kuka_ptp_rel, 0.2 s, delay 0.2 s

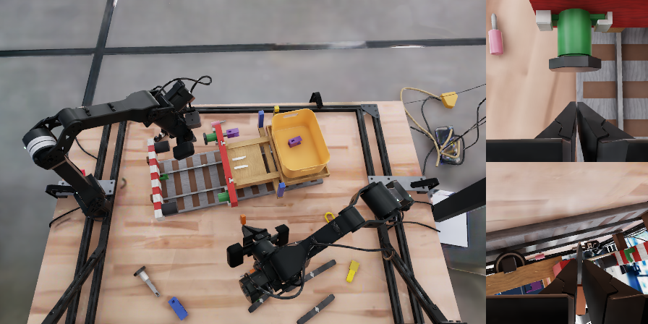R joints 30 128 93 -48 59 -79, -90 -6 90, 71 49 -51, -40 87 29, 3. L joints 37 94 64 -41 9 25, 199 159 104, 8 -38 -92, -98 -20 0, 0. Camera -315 -10 1017, 43 1 -90, -1 -100 -1

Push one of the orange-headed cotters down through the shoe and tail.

R: PTP_REL {A1 0.74, A2 0.15, A3 -0.75, A4 1.79, A5 0.62, A6 -1.88}
R: GRIP(0.0)
